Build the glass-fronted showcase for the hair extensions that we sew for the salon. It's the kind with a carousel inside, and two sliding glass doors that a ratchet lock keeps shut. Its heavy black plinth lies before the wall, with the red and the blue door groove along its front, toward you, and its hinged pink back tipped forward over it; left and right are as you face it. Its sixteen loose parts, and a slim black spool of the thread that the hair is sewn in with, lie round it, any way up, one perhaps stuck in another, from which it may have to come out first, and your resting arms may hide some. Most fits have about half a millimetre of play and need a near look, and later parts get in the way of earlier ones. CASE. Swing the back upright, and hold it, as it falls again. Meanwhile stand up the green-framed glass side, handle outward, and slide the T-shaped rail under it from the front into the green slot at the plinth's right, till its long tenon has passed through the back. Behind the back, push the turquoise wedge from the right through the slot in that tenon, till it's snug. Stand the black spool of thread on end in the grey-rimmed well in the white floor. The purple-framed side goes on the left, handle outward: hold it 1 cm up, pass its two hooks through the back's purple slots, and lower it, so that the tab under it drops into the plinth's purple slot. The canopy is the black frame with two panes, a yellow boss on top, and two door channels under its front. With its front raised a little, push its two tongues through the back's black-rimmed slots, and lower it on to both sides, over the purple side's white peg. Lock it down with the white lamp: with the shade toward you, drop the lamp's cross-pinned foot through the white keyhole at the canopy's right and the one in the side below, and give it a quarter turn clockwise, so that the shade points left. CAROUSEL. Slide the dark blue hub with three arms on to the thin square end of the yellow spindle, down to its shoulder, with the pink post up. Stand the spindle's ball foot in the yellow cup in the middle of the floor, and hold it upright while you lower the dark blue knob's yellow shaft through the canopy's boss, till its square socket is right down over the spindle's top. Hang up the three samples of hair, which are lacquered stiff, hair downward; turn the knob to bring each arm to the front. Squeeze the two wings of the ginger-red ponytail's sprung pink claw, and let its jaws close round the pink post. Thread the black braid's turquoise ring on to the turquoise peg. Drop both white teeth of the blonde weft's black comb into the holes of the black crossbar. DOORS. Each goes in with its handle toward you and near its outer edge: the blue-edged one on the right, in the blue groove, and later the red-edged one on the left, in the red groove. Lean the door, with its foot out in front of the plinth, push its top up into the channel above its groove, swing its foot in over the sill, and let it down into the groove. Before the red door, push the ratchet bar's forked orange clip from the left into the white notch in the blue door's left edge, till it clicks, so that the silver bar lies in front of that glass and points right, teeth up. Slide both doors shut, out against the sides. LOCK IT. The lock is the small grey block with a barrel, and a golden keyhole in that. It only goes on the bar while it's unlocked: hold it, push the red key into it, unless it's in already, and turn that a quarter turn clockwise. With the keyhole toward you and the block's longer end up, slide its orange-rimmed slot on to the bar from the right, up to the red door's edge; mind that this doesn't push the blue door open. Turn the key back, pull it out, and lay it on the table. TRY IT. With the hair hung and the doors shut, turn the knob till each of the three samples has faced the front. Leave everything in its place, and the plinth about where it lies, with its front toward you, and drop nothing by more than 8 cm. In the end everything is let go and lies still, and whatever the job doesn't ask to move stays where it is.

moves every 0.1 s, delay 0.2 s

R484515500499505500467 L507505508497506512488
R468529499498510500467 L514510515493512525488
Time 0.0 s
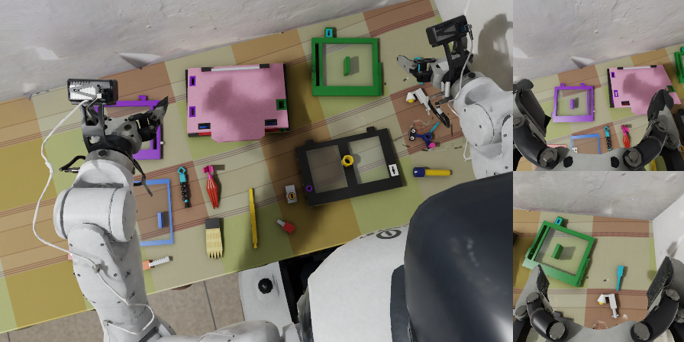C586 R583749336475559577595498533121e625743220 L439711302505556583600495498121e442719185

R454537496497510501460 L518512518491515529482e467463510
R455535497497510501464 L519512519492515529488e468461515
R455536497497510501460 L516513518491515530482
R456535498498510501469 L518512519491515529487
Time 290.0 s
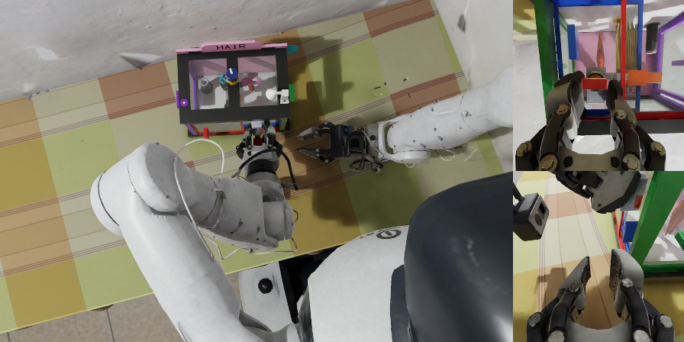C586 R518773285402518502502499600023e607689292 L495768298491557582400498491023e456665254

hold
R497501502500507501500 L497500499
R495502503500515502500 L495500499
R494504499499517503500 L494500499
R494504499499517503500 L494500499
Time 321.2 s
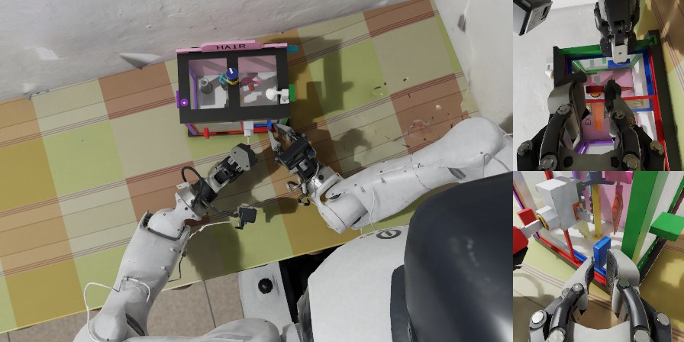C586 R503777296437509577577500563013e600721274 L496769283575504566491600504020e434710186

L501499496
L502499498e502501495
L502499499e502501495
L503499499
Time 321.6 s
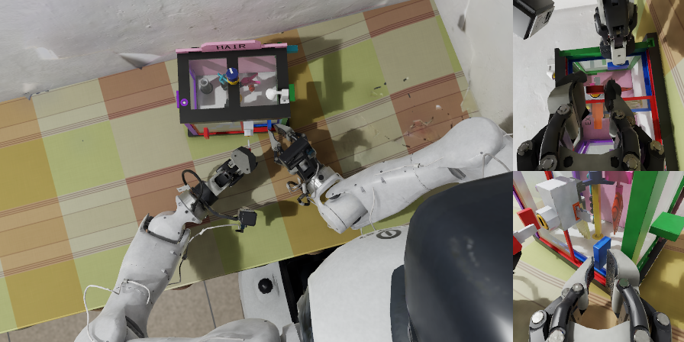C586 R503777296437509577577500563013e600721274 L495769282575504566491600504020e434710185

L502499499
L502499499
L502499499
L502499499
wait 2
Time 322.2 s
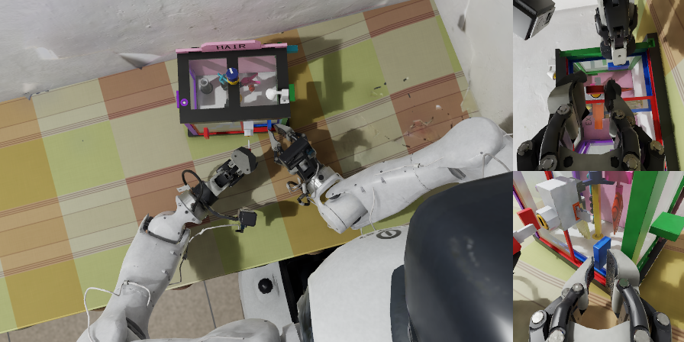C586 R503777296437509577577500563013e600721274 L496769281575503566491600505020e434711184

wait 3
R506500496 L498501495499501505490
R510499491 L495501490499502509490
R514499486501499500512 L492504491499503514490
R513498482500497501512 L493507494498504517490
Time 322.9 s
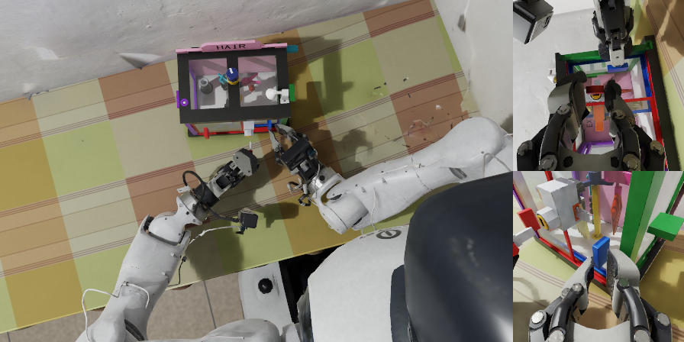C586 R505777295438509578578499563014e602721274 L496770279576509565485599504020e433708184

R515497476500495502540 L494505496498505518490
R517494472501492502538 L494505496499505518490
R518494471501491502532 L493504497499504518490
R518493473501491502515 L493505496498504518490
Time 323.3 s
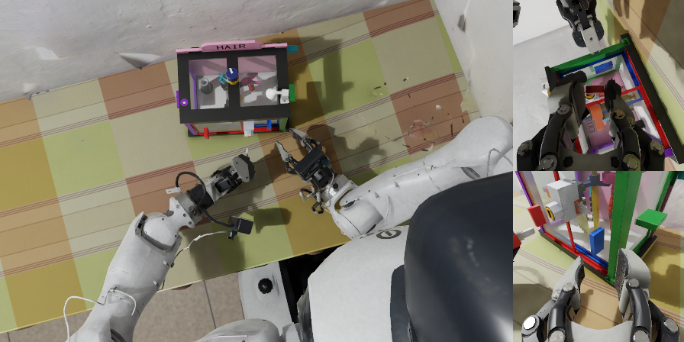C586 R512775288433506574574498567055e607721275 L494774276575530559460592504020e429701182

R510496482500495501506 L494504496499505517490
R502499491e508504496 L494505497499505517490
R497498495e507506495 L494505497499505518490
R499500495 L494505496499505518490
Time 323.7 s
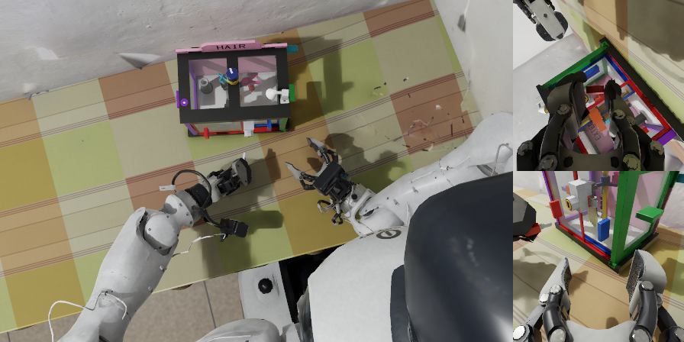C586 R517773282428503569569498573070e613720276 L491779274568551553438578506020e426695181

R498500495 L494505496498505518490
R498500495 L495505495498505518490
R498500495 L495505496499505517490
R499500497 L492506496499506519490
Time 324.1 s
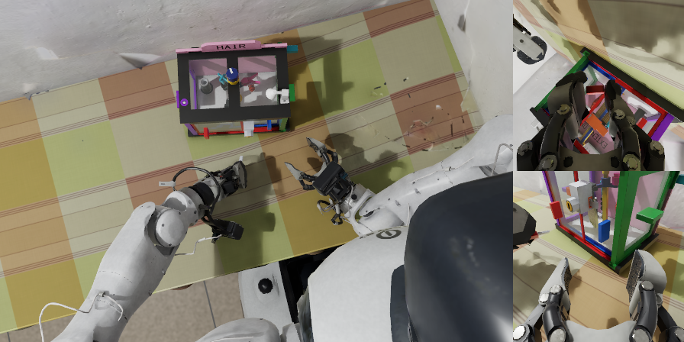C586 R517773282428504569569498572070e614721275 L488782272556568547420559509020e424689184

Re506504496 L490506496498506521490e492464539
Re507504496 L488506495498506524490e495463542
R502501501 L488506495498507525490e499465545
L487505495499507524490e503470544
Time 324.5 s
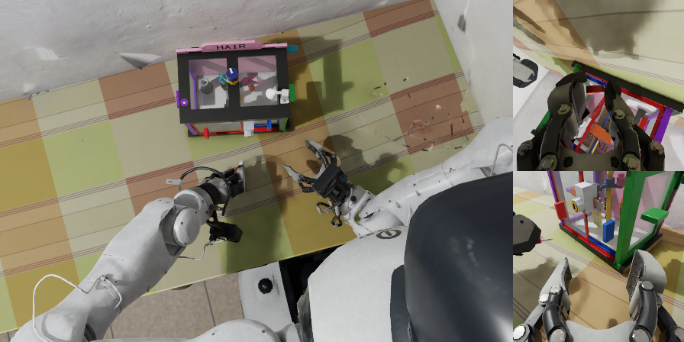C586 R516773281427504569569499573070e615722274 L487786270542580543410540514020e421679196

L489504496499507521490
L493505496498506519490
L496507496498505516490
L497508496499505514490
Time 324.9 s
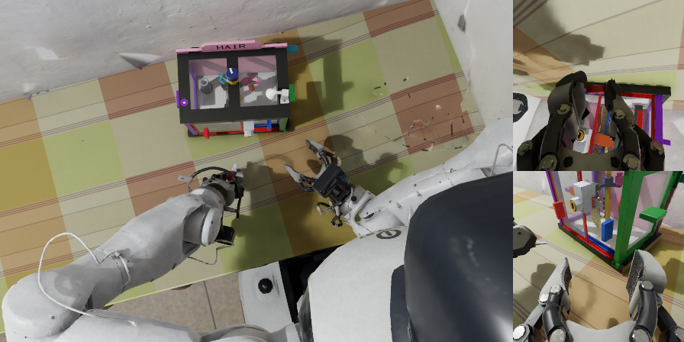C586 R516773281427504569569499573070e615722274 L481789268517591539403510521020e423670212

L498510496499503509490e512496530
Re505503497 L500511498499501504490e511498526
Re505503496 L497512500
L497511500
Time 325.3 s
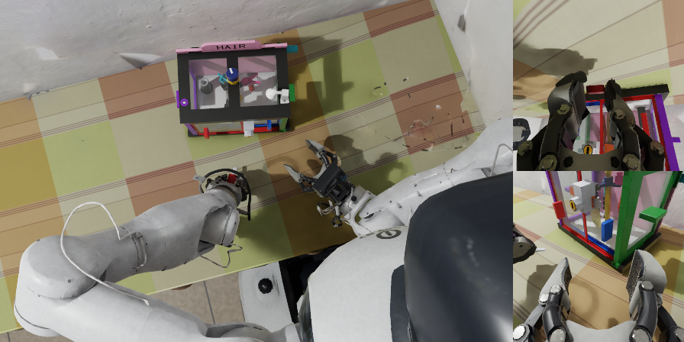C586 R516773281427503568568499573070e616723274 L480793267507593537403497526020e427669222

L497510499
L498506500e509495517
L499505500e511492520
L497505502
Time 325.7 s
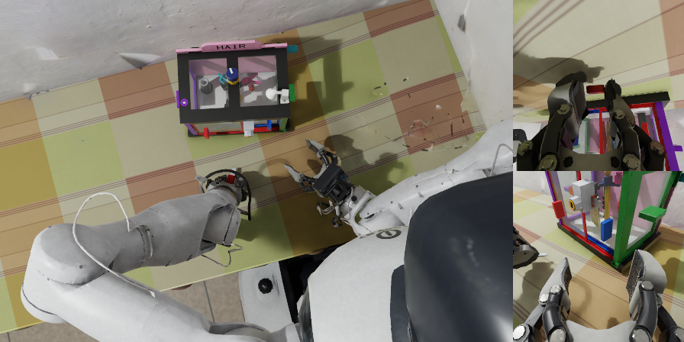C586 R516773281427504569569499573070e617723273 L480797267507593537403497525020e430670228

L497506501
L498506500
L499506500e511497516
L499503500e510495515
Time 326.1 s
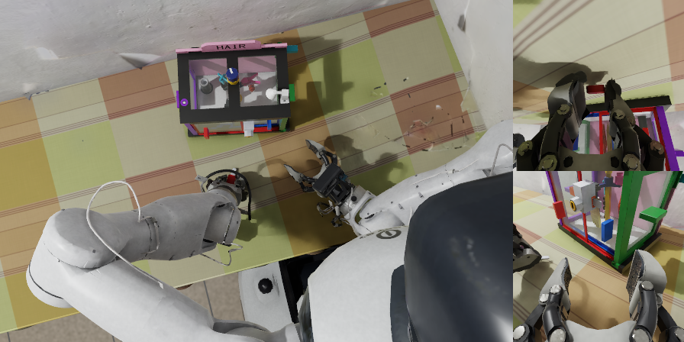C586 R516773281427504569569499573070e617723273 L480798267506593537403496526020e432669232

L497501501
L497500501
L498500501
L498500500
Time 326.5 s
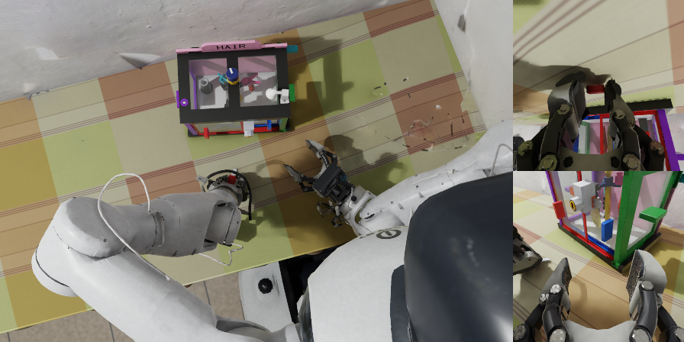C586 R516773281427504569569499573070e617723273 L480799267506593537403496526020e434669235

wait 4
L499500500500500500517
L499500500500500500517
L500500500500500500514
hold
hold
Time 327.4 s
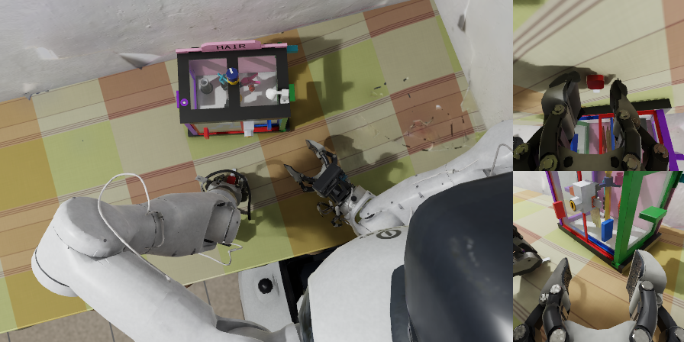C586 R516773281427504569569499573070e617723273 L479799267506593537403496526035e434668235

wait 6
L500486500
L500471500
L500462504500502501500
L499459506499503501500e505457497
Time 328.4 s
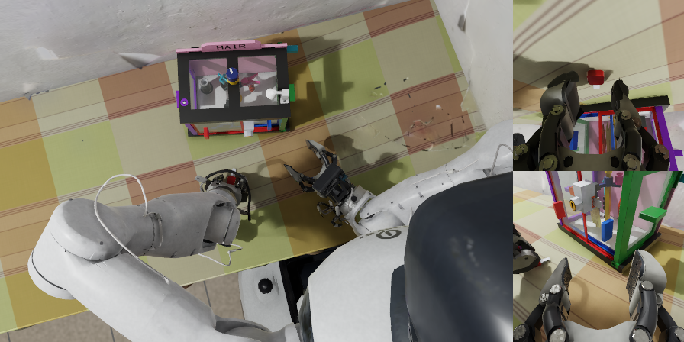C586 R516773281427504569569499573070e617723273 L479794266506593536403496525036e434663233

L498453512498507501500e511446497
L496448517496510502500
L495444521496511503506
L495444522497511503506
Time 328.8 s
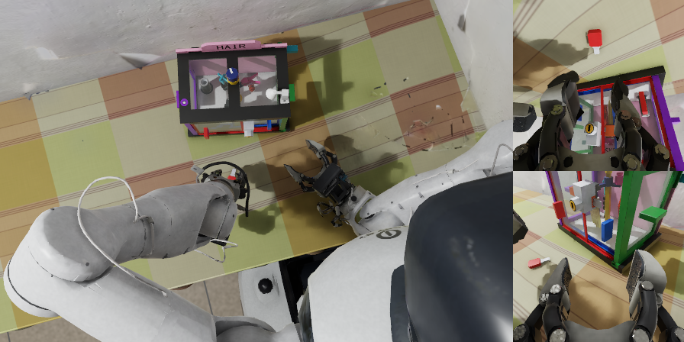C586 R516773281427504569569499573070e617723273 L479776269508595530406497534036e436645230

L495444522497510503506
L494444522496510503500
L496448527497512504500e520469489
L497452530497512504500
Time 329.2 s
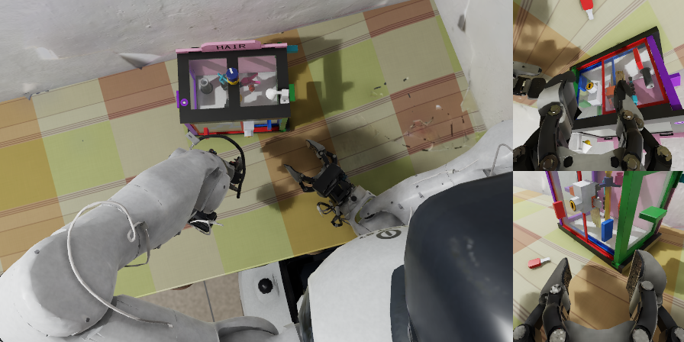C586 R516773281427504569569499573070e617723273 L478754275509597520413498549043e442628224

L499463533497513504500
L501472537498514504500
L504483536497515504500
L505490536497514504500
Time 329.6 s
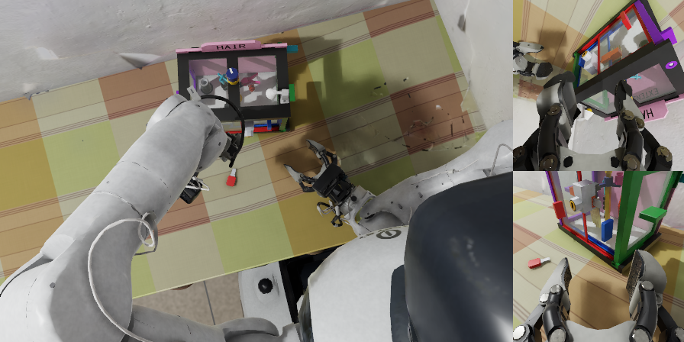C586 R516773281427504569569499573070e617723273 L478739287508599514424497565043e450621224

L503495526498510504500
L504497527498510504500
L505498532497513504500
L505498529498511503500
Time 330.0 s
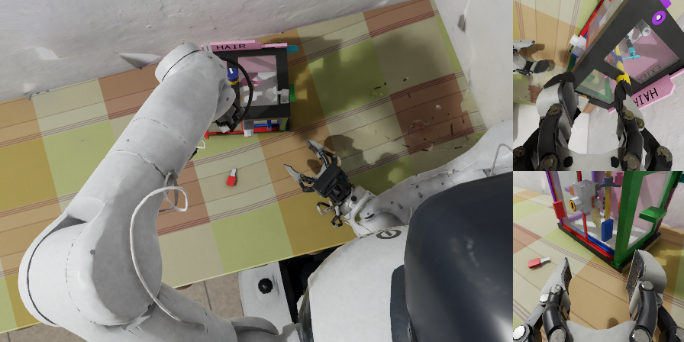C586 R516773281427504569569499573070e617723273 L480735299505600508437496578043e457623234

L504499526498510503500
L504499525498510503500
L504500523499508503500
L503500518499507502500
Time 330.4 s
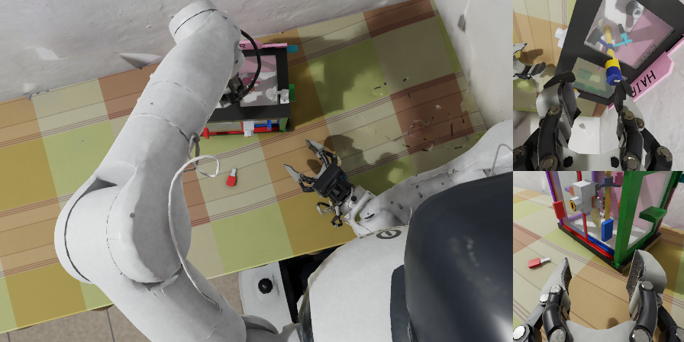C586 R516773281427504569569499573070e617723273 L482734311502600505451497587043e463627242

L502500510499504501500
L501505505
L501509503500502501500
L502509503
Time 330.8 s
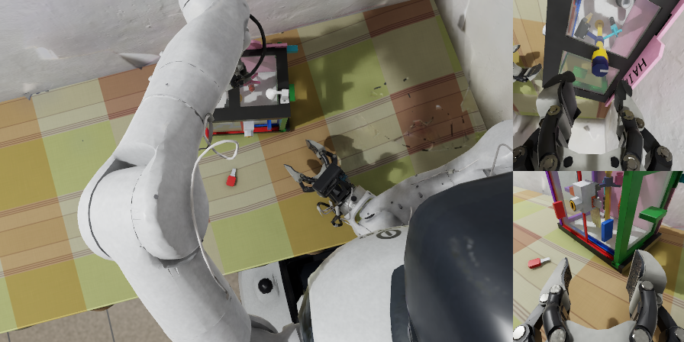C586 R516773281427504569569499573070e617723273 L482735315500600504456497590043e466630247

L502507502
L501506502
L501506502499501500500
L501506502
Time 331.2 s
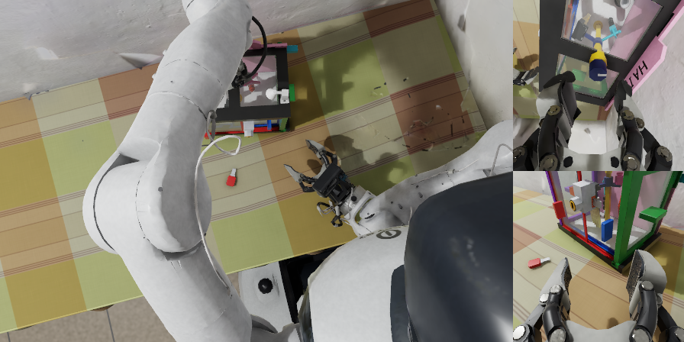C586 R516773281427504569569499573070e617723273 L482738316500600504457496590043e466632248

L501506502
L502504501500501501500
L501501500
L501500500
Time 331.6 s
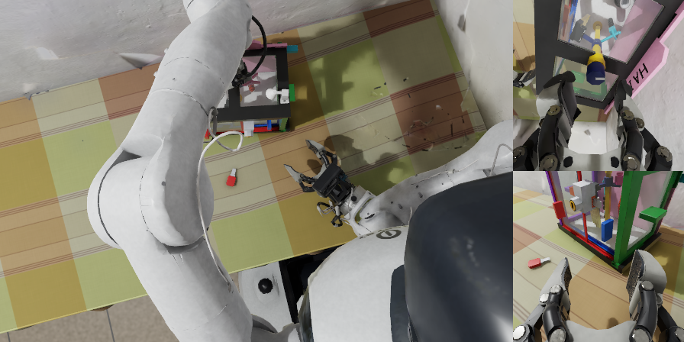C586 R516773281427504569569499573070e617723273 L482740317499600503458497591044e467634249

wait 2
L501506500
L501510500
L501511499
L500507499
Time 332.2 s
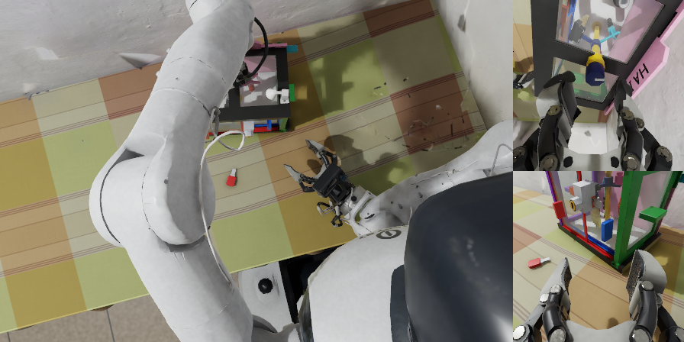C586 R516773281427504569569499573070e617723273 L483742317499600503458497591044e467635250

L499506500
L499506500
L499507500
L500507500
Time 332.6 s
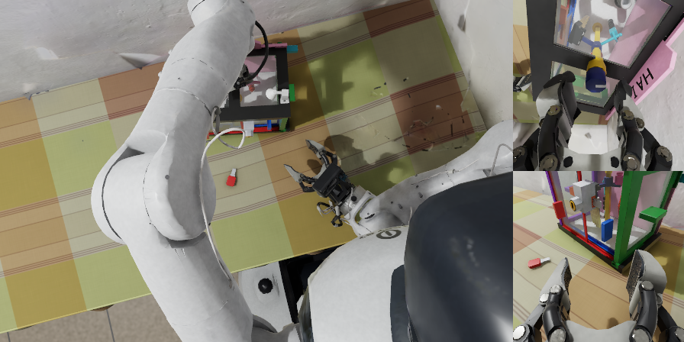C586 R516773281427504569569499573070e617723273 L483744317499600503458497591044e467636251

L500507500e507499503
L500506500e508498502
L498502499500500501460
L499500500500500500460
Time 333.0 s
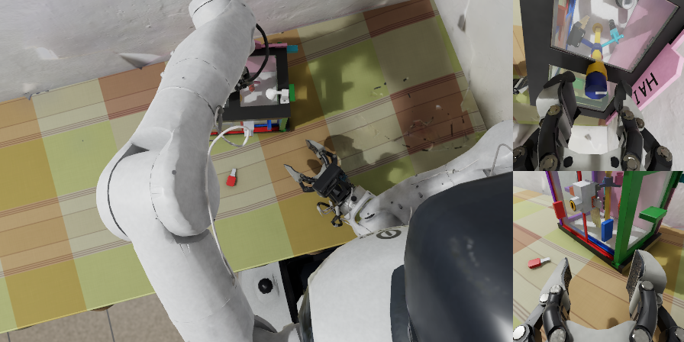C586 R516773281427504569569499573070e617723273 L483747317499600503459497591044e469637252

L500500500500500500470
L499500500500500500476
L499500500500500500476
L499500500500500500476
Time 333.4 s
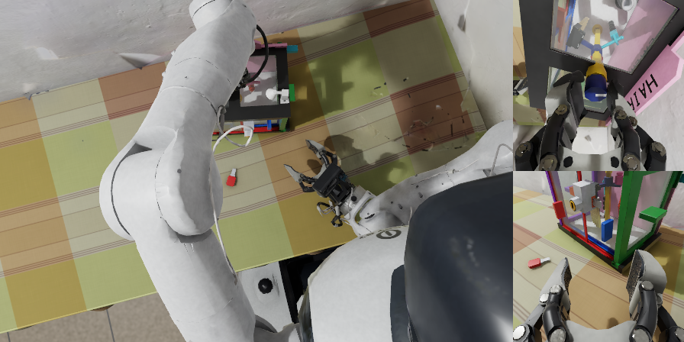C586 R516773281427504569569499573070e617723273 L483747317499600503459497591025e469636252

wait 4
L500500500500489500490
L500500500500478500490
L500500500500475500490
L500500500500475500490
L500500500500475501490
L500500499500475501490
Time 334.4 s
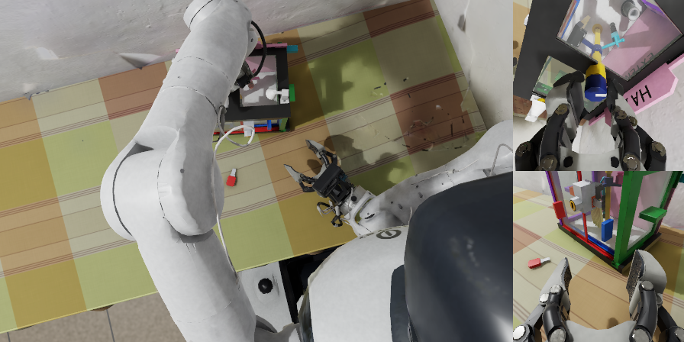C586 R516773281427504569569499573070e617723273 L483747317499600503429497570025e470636252

L500500499500475500490e494503499
L500500500500475500490e493504499
L501500500500474499490
L501500500500474500490
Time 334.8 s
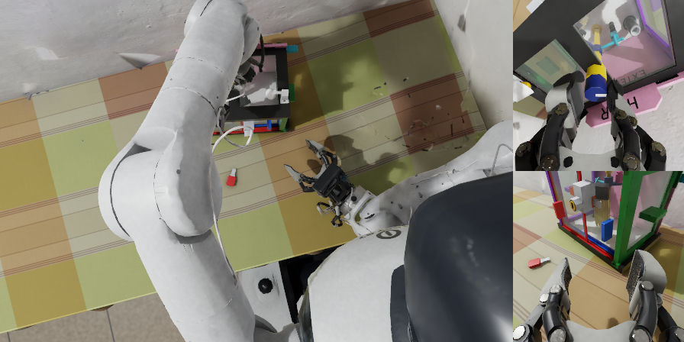C586 R516773281427504569569499573070e617723273 L483747317497600502408496538025e469636252

L501500499499475500490
L501500499499475500490
L501500500500475499490
L501500500500475499490
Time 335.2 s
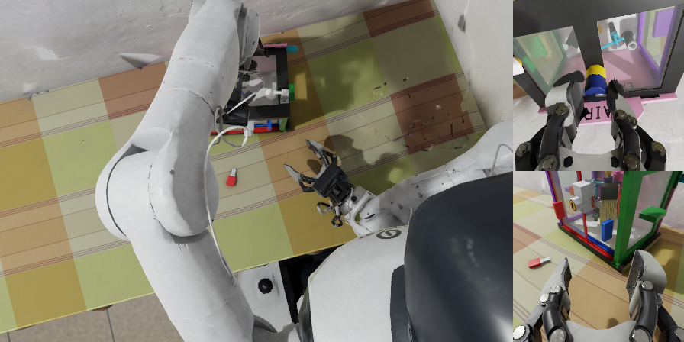C586 R516773281427504569569499573070e617723273 L483747317496600500400496500025e468637252

L501500499500475500490
L501500500500477500490e491506499
L501500500500481499490e490507499
L502501500500483499490
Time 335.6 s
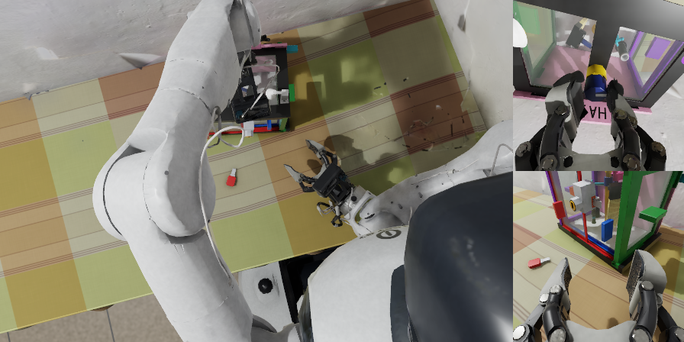C586 R516773281427504569569499573070e617723273 L483747317496600500407496464025e466638251

L501500500500484500490
L501500500500484499490
L501500500500484499490
L501500500500484500490
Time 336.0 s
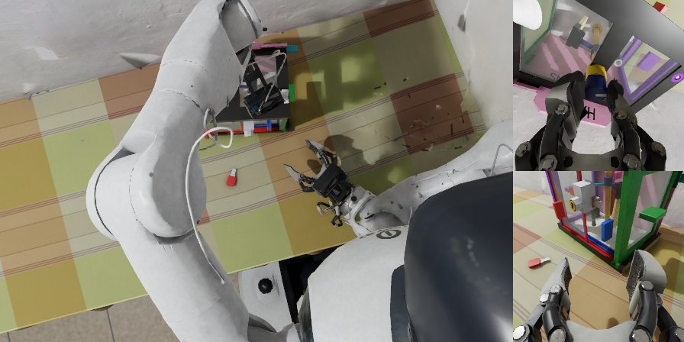C586 R516773281427504569569499573070e617723273 L483747317497600499419497442025e464640251

L502500500500484500490e506496501
L501500500500484499490e509494501
L500500500500485500490
L500500500500485500490
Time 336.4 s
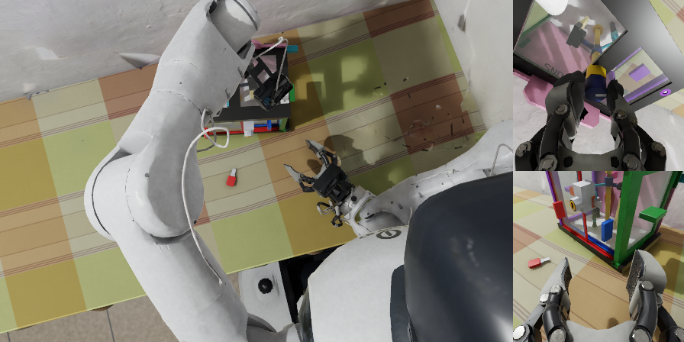C586 R516773281427504569569499573070e617723273 L483747317498600498436498423025e463640251

L501500500500485500490
L501500500500484500490e513492502
L501500500500491500490e514491502
hold
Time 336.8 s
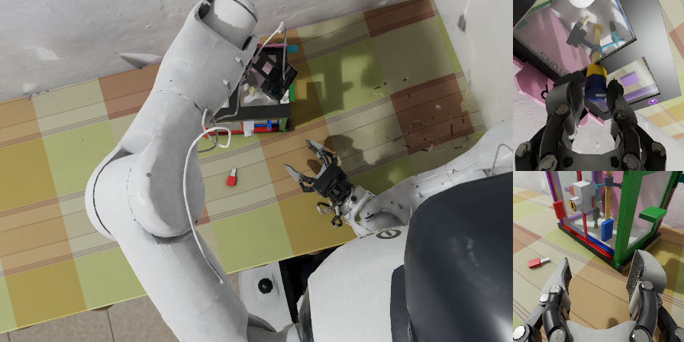C586 R516773281427504569569499573070e617723273 L483747317499600498456498410025e464640251

hold
hold
hold
hold
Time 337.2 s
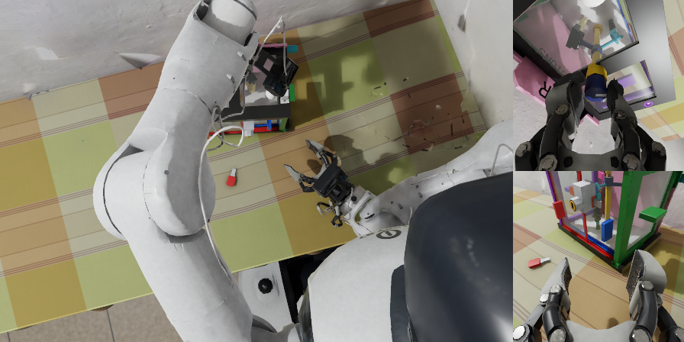C586 R516773281427504569569499573070e617723273 L483747317498600498457497410025e467638252

L501500500500494500490
L501500500500487499490
L501500500500485500490
L501500500500485500490e521490503
L501500500500485500490e524490503
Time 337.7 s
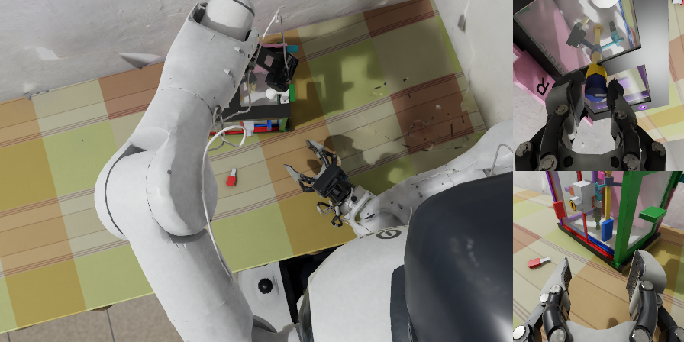C586 R516773281427504569569499573070e617723273 L484747317499600498472498404025e469637252

L500500500500485501490
L500500500500485500490
L501500500500485500490
L501500500500485500490
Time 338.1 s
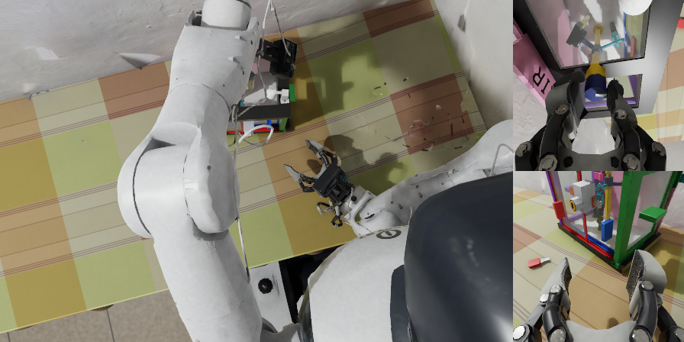C586 R516773281427504569569499573070e617723273 L484747317500600498496498400025e476634253

L501500500499485500490
L501500500499485500490
L501500500500485500490
L501500500500482500490
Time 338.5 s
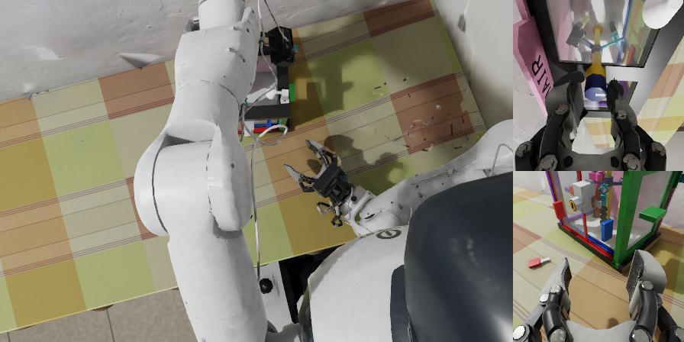C586 R516773281427504569569499573070e617723273 L484747317500600497519497402025e480633253

L501500500500478500490
L501500500500477500490
L501500500500478500490e493501499
L501500500500478500490e489501499
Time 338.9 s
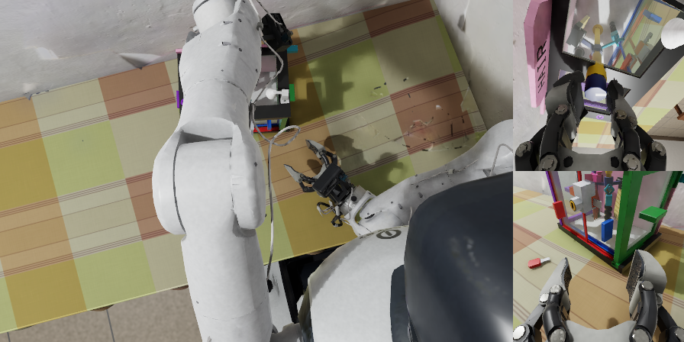C586 R516773281427504569569499573070e617723273 L483747317501600497549497413025e483633254

L502500500500477499490
L501500500500477499490
L501500501500477499490
L501500501500477499490
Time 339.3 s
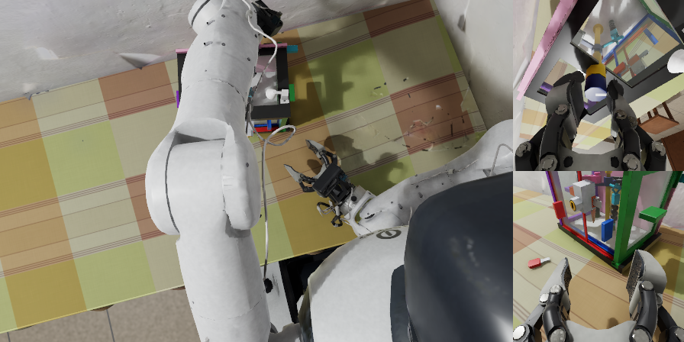C586 R516773281427504569569499573070e617723273 L483747317502600498576497435025e482633253

L501500501500477499490
L501500501500477499490e488502498
L501500501501477500490e487502498
L502500501501477499490
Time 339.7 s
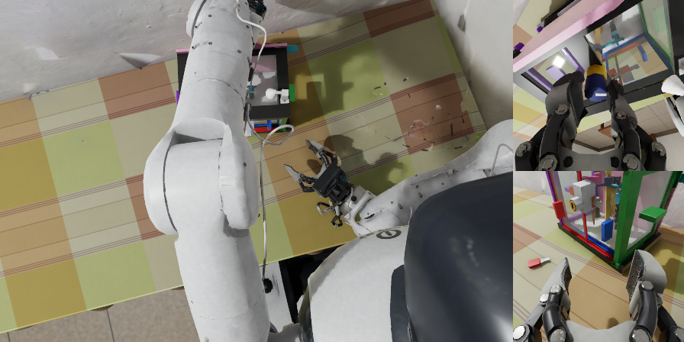C586 R516773281427504569569499573070e617723273 L483747317502600499594498466025e481634253

L501500501500477499490
L501500501500477499490
L501500501501477499490
L501500501501488499490e491502499
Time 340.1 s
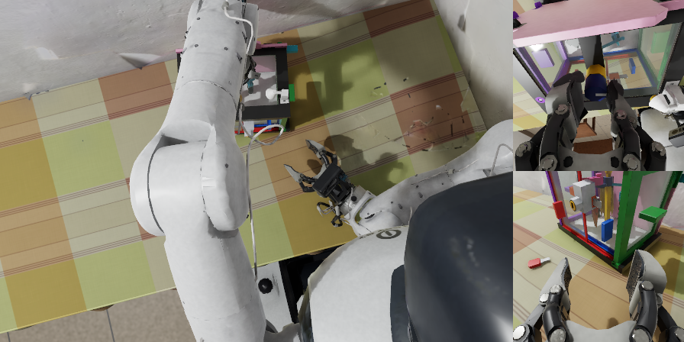C586 R516773281427504569569499573070e617723273 L483747317503600500600497506025e477634253

Le493502499
hold
hold
hold
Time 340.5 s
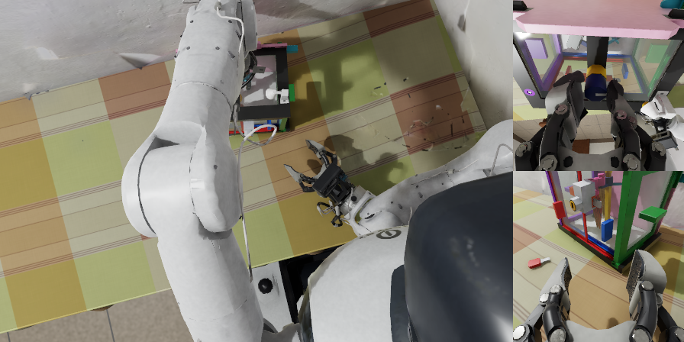C586 R516773281427504569569499573070e617723273 L483747317503600501599497512025e476634253

L501500501500500500520
L501500501500500500520
L501500500500500500516
hold
